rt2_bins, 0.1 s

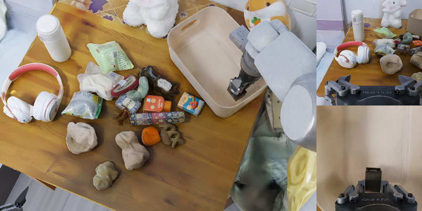R 612 -224 59, 1 4 -100, 63 -78 -3, 32. L 302 347 188, 79 -20 -58, -24 -97 0, 102. Camera 148 -17 1156, 35 2 -94, 5 -100 0

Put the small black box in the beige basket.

0 128 128 124 128 128 128 255 128 128 128 128 128 128 0
